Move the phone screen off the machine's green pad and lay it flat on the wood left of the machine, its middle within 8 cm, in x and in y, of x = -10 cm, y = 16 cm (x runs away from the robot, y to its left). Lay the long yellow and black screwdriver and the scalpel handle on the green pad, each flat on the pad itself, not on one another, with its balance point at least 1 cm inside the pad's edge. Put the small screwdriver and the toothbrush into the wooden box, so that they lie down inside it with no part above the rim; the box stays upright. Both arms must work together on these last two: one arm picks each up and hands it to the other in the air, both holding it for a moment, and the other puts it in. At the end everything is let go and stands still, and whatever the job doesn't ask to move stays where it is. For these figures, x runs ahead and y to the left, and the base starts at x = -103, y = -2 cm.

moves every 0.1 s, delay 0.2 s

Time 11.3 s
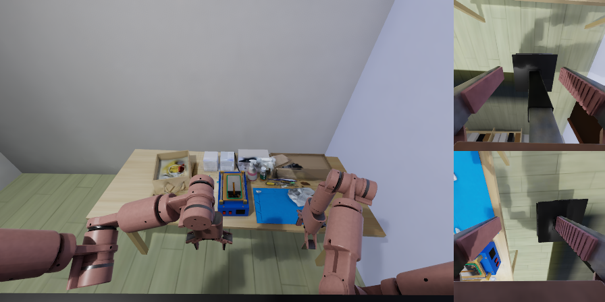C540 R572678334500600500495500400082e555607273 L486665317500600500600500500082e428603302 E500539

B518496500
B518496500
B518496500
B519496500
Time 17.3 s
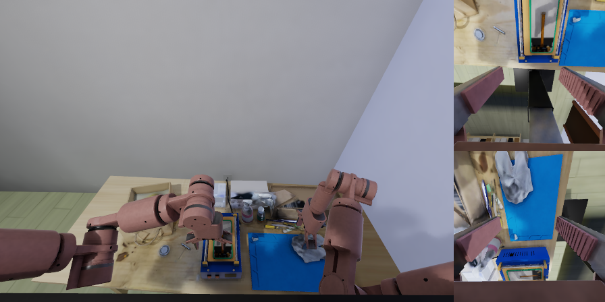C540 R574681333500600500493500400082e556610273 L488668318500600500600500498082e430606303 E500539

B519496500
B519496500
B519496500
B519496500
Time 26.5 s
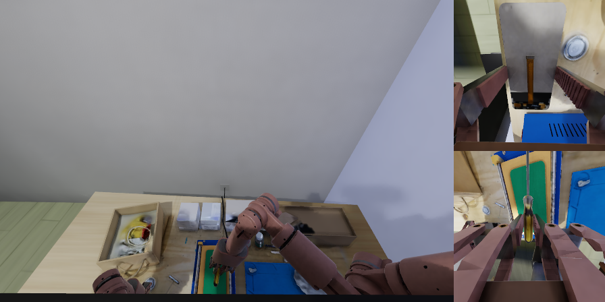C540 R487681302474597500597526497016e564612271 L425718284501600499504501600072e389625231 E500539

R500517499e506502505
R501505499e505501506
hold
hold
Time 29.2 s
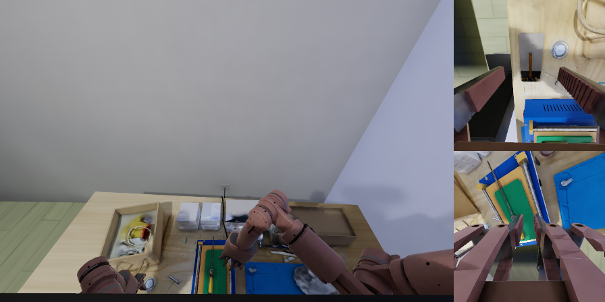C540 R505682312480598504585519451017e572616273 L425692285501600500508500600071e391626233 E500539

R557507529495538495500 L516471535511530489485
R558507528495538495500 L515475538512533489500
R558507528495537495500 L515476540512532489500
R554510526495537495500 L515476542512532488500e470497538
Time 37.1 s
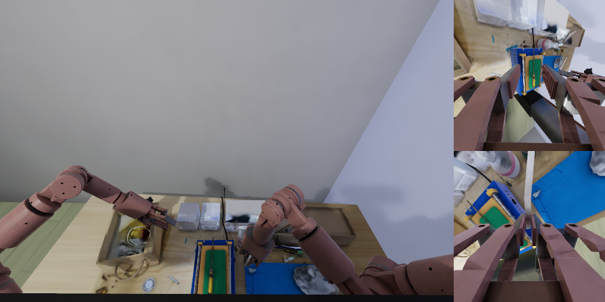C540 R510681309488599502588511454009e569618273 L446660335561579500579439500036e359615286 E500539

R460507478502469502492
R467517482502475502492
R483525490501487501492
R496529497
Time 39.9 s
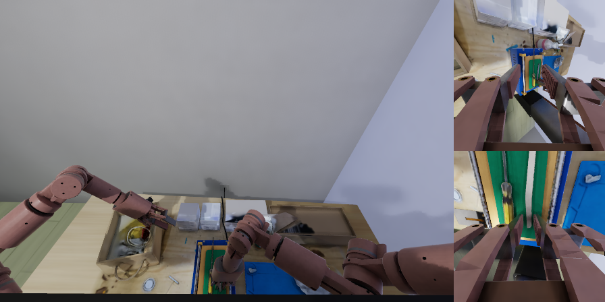C540 R492696298484599498599516503018e565614276 L446660335561579500579439500036e359615286 E500539

R516461511501513501500
R531480519501525501500
R543499525502536501500
R550507525502539501500
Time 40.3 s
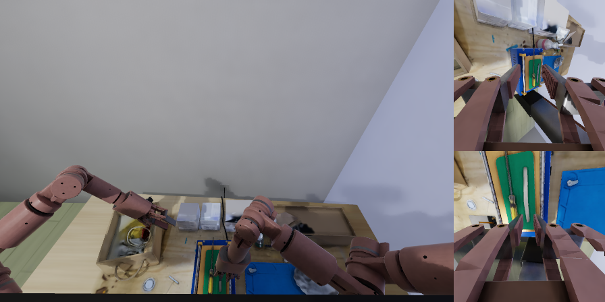C540 R498683303483598503597517482018e570617275 L446660335561579500579439500036e359615286 E500539

R550508525501538501500
R550507526501538501500
R550507526502539501500
R550507525502539501500
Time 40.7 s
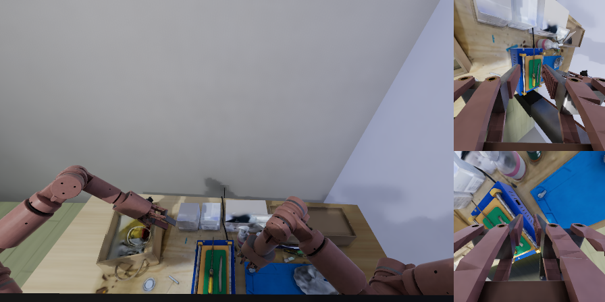C540 R519685314487598514570520431018e580623268 L446660335561579500579439500036e359615286 E500539

R550507525501539502500
R547509525501538502500
R544511524501538501500e490500484
R536525522501529501500e491500489
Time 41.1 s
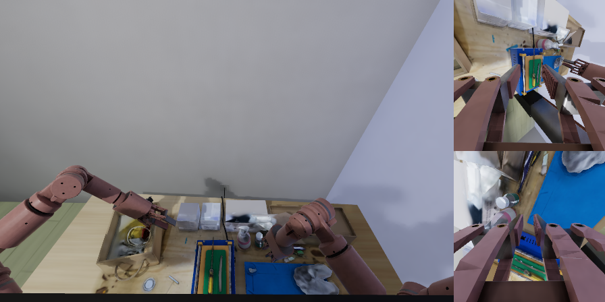C540 R540689326496598522519522404018e583626261 L446660335561579500579439500036e359615286 E500539

R527538521501519501500
R517548517500509500500
R506554513
R502545509
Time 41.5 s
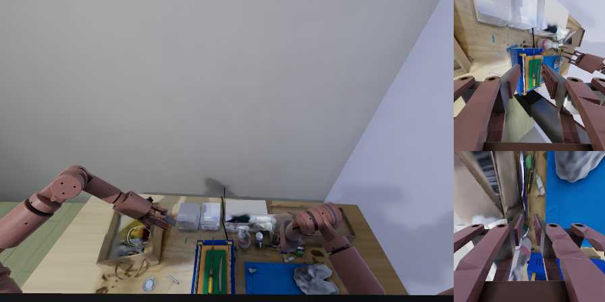C540 R552703335503597524488524404018e582626260 L446660335561579500579439500036e359615286 E500539

R501533507
R500526508
R501523508
R500513511
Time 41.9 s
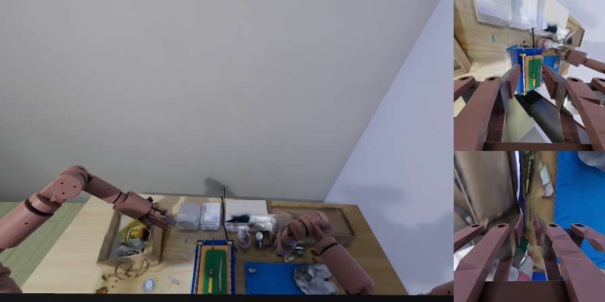C540 R553719339503597524489524404018e582626264 L446660335561579500579439500036e359615286 E500539

R500505513e493496513
R499501509
R499500502
hold
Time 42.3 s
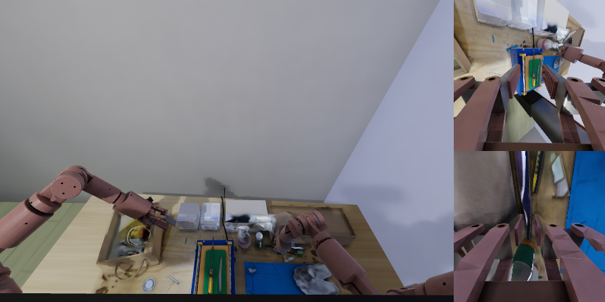C540 R554723343503597523488523404018e581625268 L446660335561579500579439500036e359615286 E500539

hold
R498502502
R497505502
R498506502
R499506502
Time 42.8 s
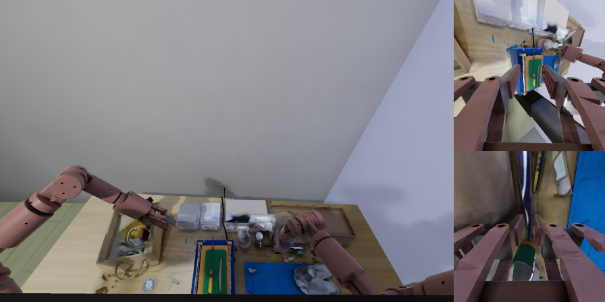C540 R553724343503597523488524404018e580624269 L446660335561579500579439500036e359615286 E500539

R500504501
hold
R500501501500500500483
R500500501500500500483
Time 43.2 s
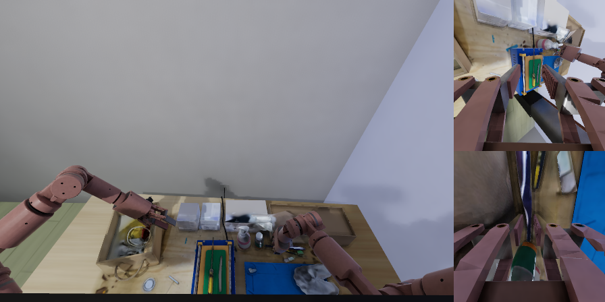C540 R553726344503597523488523403018e580624270 L446660335561579500579439500036e359615286 E500539

R500500500500500500492
R499500500500500500492
R499500500500500500492
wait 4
R500486499
R500472497
R499459493
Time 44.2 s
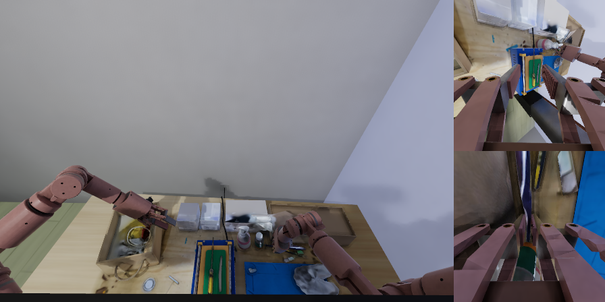C540 R553724344503597523488523404009e580624269 L446660335561579500579439500036e359615286 E500539

R499450489
R497442486
R497437484
R484443484502493502492e488498487
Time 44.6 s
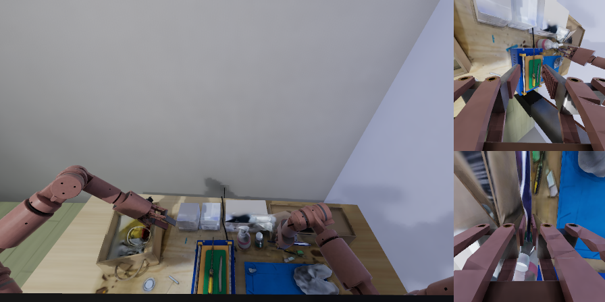C540 R553703339503597523488523403009e580625263 L446660335561579500579439500036e359615286 E500539

R471450486503487503492e488497489
R455466486505476505492
R444478489508466507492
R440486488508463507492
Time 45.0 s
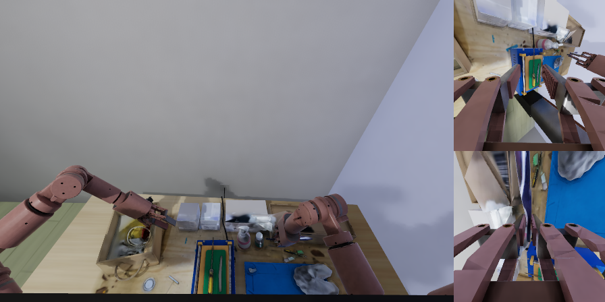C540 R540682333493596527508528404009e578625260 L446660335561579500579439500036e359615286 E500539

R437488488508463507492
R436489488508463507492
R436489489508463507492e498497516
R436488489508463507492e493494521 L510500500
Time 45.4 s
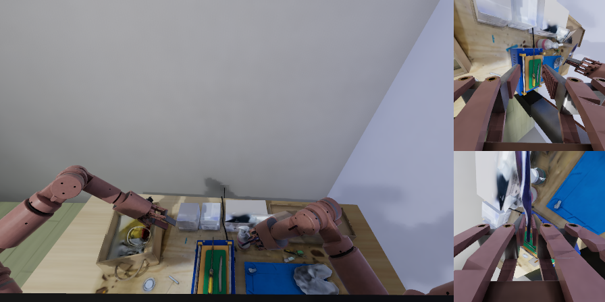C540 R513676328466590527554542427009e581625262 L446660335561579500579439500036e360615286 E500539

R435488488507463507492 L519500500
R438488489507464507492 L529500499
R439488490507465507492 L536500499
R453491492506474505492 L533499499
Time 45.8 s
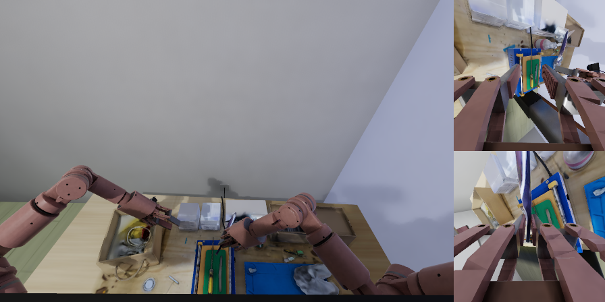C540 R486672323445583512578555471009e578622273 L453660335561579500579439500036e364616287 E500539

R467492495504482504492 L525499500
R483496497502490502492 L513499500
R496498500 L504499499
hold
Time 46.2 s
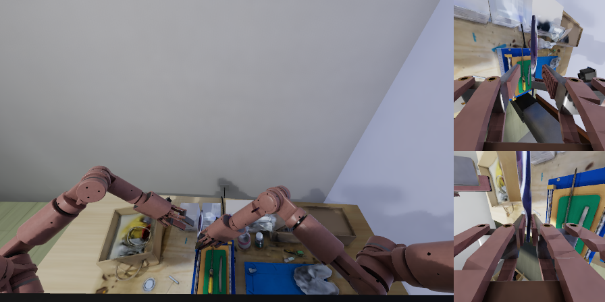C540 R471668320439579500579561499009e573616282 L463660334561579499579439500036e371618290 E500539

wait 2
L506507501
L511514500
L513516499
L513516499
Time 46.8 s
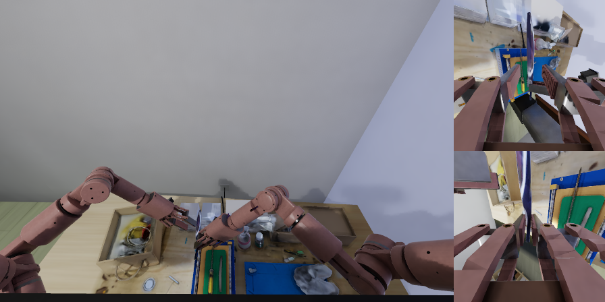C540 R471668320439579500579561499009e573616282 L465662335561579500579439500036e373618290 E500539

L511514499
L510513499
L506507500500501500464
L502502499500501500464
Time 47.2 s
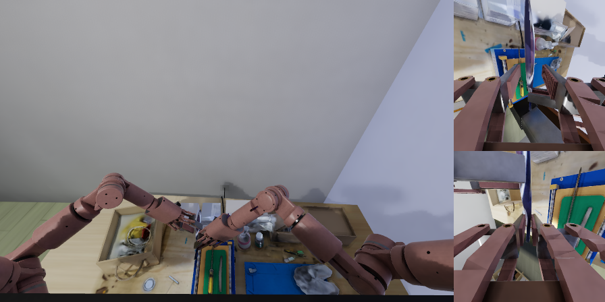C540 R471668320439579500579561499009e573616282 L470668335561579500579439500036e377620289 E500539

L500500500500500500477
L500500500500500500487
L500500500500500500487
L500500500500500500487
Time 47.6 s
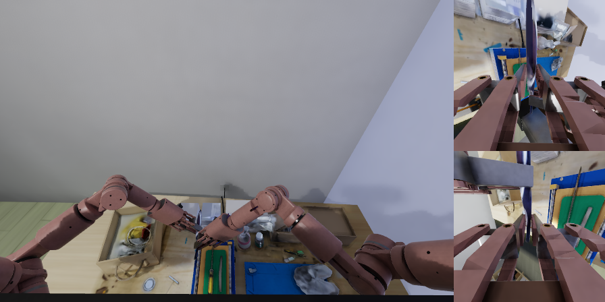C540 R471668320439579500579561499009e573616282 L470669335561579499579439500014e377620289 E500539

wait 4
R500500500500500500514
R500500500500500500508
R500501500500500500506
R500501500
hold
hold
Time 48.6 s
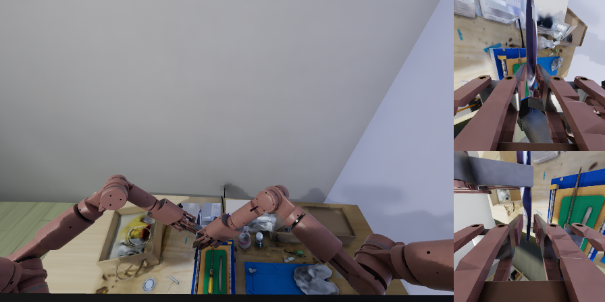C540 R471668320439579500579561499018e574616282 L470669335561579499579439500014e377620289 E500539

R509491500
R519482500
R539493507496514497500 L487498500
R555506511491527493500 L474497500
R562516511490532491500 L456500504499499505490
R562518513490534492500 L443503507499498509490
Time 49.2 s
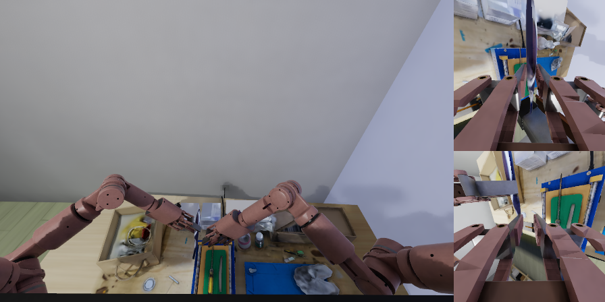C540 R487663321443582506580557478018e580617278 L467666334561579499579439499014e374617288 E500539

R563520512489534492500 L437504511499497511490
R564521511489534491500e501507477 L435507513498496513490
R563520511489535491500e496505480 L435507514498496514490
R562519510488535492500 L435507513498496514490
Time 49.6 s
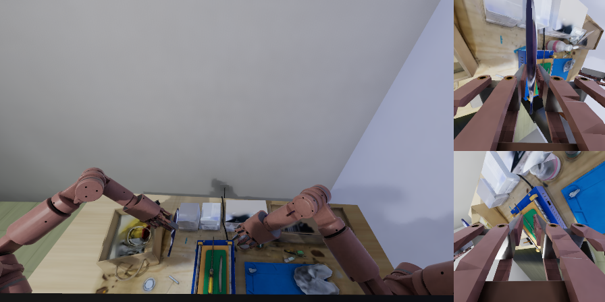C540 R515672327462591517562539432018e585622270 L441668338548588499588452504014e363612289 E500539

R562519511489535491500 L435506513498496514490
R562519512489535491500 L435506513498497514490
R561519511489534492500 L436506514498497514490
R562519511489534491500 L435506513497496514490
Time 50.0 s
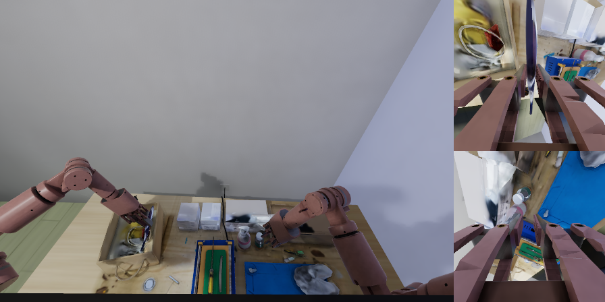C540 R542680331483597516521519404018e584623267 L414671343529596498595471510014e355605292 E500539

R553526509490531492500e489495512 L435507513497496515490
R544533508491528493500e489494513 L435508513498497515490
R526546504494516497500 L448522511499498511490
R512557504499503499500 L460536508499498508490
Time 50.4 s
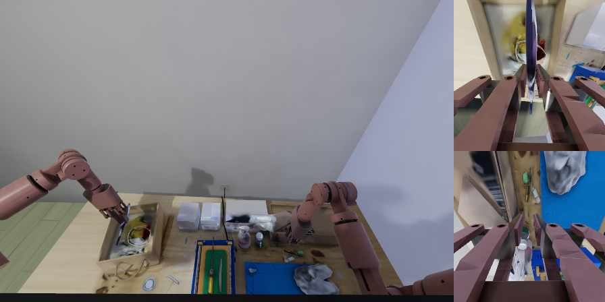C540 R565691335500600504475504403018e581622270 L386674348508600496598493516014e350599295 E500539

R506551500 L480536502499498504490
R502540499 L496532499
R501533500 L501518499
R501529500 L500505499
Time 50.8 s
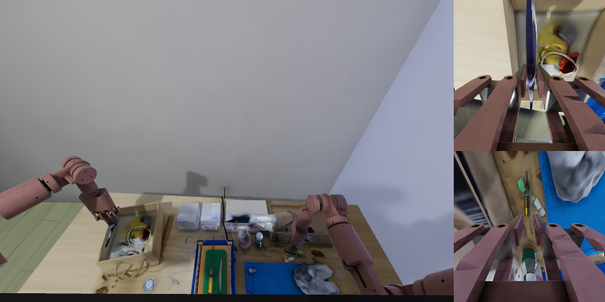C540 R567714338501600503473503404018e581624273 L374690352501600495598500519014e349601296 E500539

R501519504
R501511509
R500504507
R500501502
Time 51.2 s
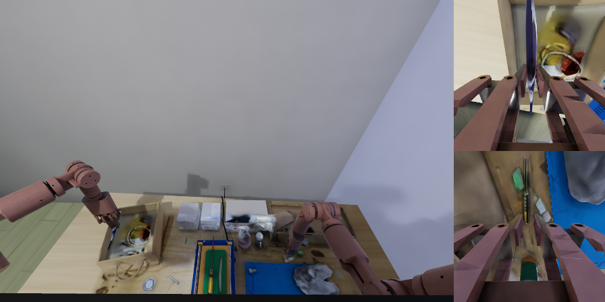C540 R567723339501600503473503404018e581623275 L375692351501600494598500519014e350602296 E500539

hold
hold
R501501498500501500500 L500512500
R503502497500502500500 L500524500
R502505498 L501535499
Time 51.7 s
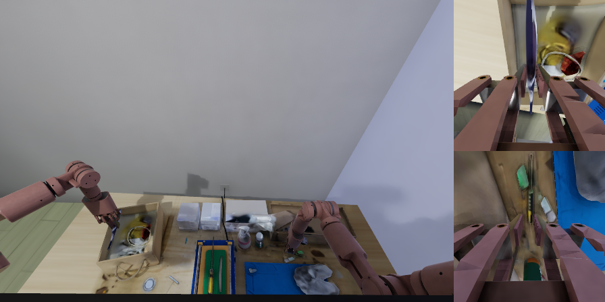C540 R568721339501600503472503404018e583621276 L376691351501600495598500518014e353601295 E500539

R500508500 L501541499
R500508500 L501534499
R500506500 L501527499
R501504500 L500518500
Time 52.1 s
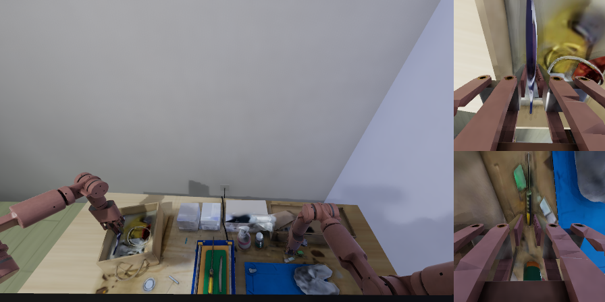C540 R569723338501600503471503404018e583621276 L375707350501600494598500518014e357604295 E500539

R500503500 L501512499
R500501500500500500483 L501506500500500500517
R500500500500500500483 L500502500500501500517
R500500500500500500493 L500500500500500500514
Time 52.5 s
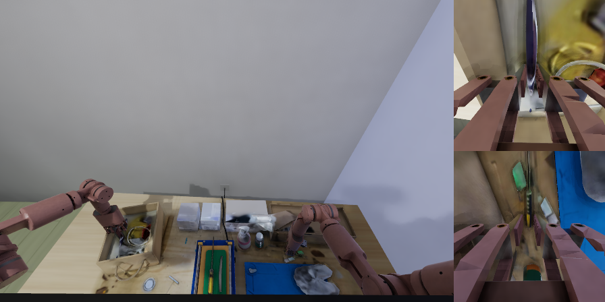C540 R569725338501600503471503404008e583620276 L375712350501600494598500519015e360606296 E500539

R500501499500500500495
R500500500500500500495
R500500500500500500495
hold
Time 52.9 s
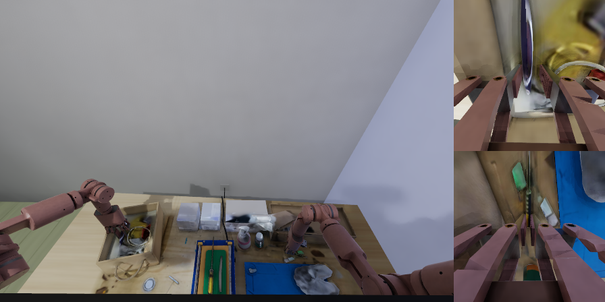C540 R567727339501600503471503404006e582623277 L375715351501600495598500518028e359608297 E500539

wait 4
R500486500 L500487500
R500472500 L500473500
R500459498 L500455501
R500449495 L500441500
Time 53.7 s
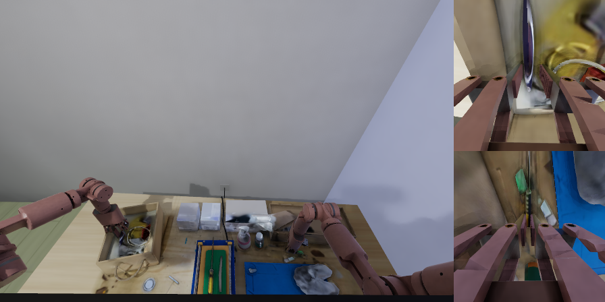C540 R568721339502600503471503404006e582623275 L374709351500600494598501518028e356606296 E500539

R499441492 L502436500
R498436491 L506435500
R485442491502494502495 L529449495501502494494
R472449491504489503495 L550463490503503488494
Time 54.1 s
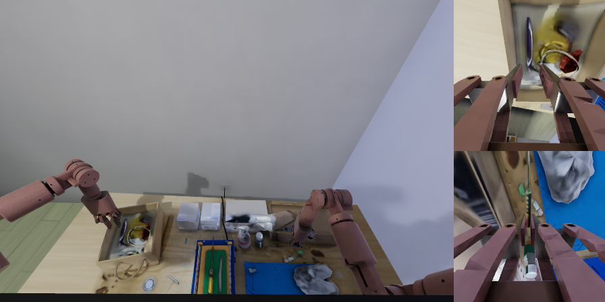C540 R567696336501600502471503404006e580624271 L376683350500600494598501519028e350602296 E500539

R456465491508477506495e489499485 L561477486503504486500
R442479492511467509495e494502479 L564487484502504487500
R436488489511466509495 L566489483502503486500
R434490490511466508495 L567489483502503486500
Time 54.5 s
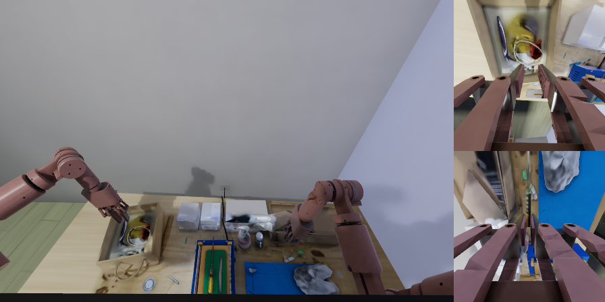C540 R550681332491599512503512401006e577624267 L400671346518598498597482513023e351604294 E500539

R434491489511465508495 L566489482502504486500
R434490489511465509495 L567489482502504486500
R435490489511466508495 L566489482502503486500
R434490489511466508495 L567488483502503486500
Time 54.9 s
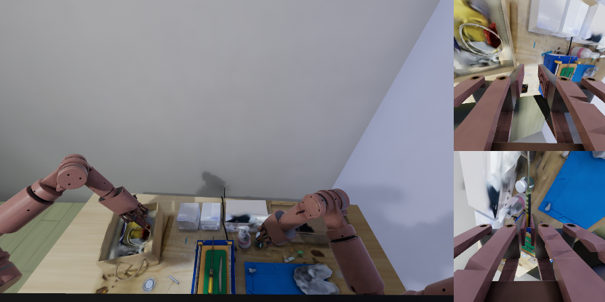C540 R521676328469593518549532419006e578624264 L428667338538592499592462507023e359611291 E500539

R434490489511465509495 L565489483502504487500
R435490490511466508495e488492517 L562489483502504487500
R437491490510468508495e482488519 L548492486501502490500
R437489490510468508495 L534494490501501493500
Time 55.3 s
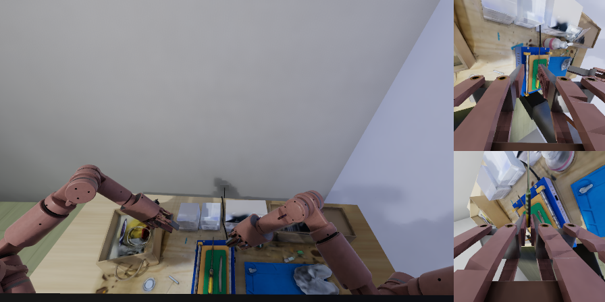C540 R493672324450586512577551460006e576622270 L455662332556583500583444501023e368618288 E500539

R453492493508476506495 L517497495500501496500
R467494495505483504495 L504499498
R484497498502491502495
R496498500
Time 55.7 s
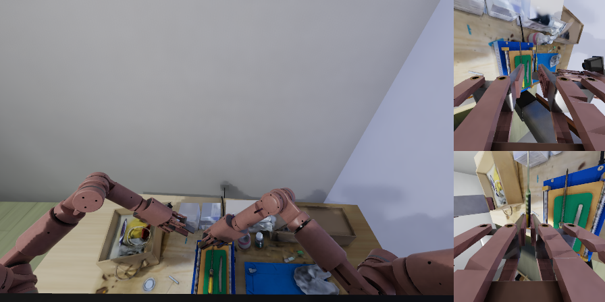C540 R472669320439580500579561497006e571617277 L464660329561579499579439500023e373621286 E500539

hold
hold
L506507499
L512514498
L513516497
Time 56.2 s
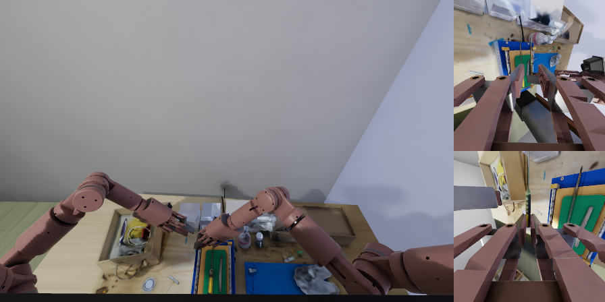C540 R471668320439579499579561499006e569616279 L465661329561579500579439500023e374621285 E500539

L513516497
L512514498
L510512499
L505507500500500500477
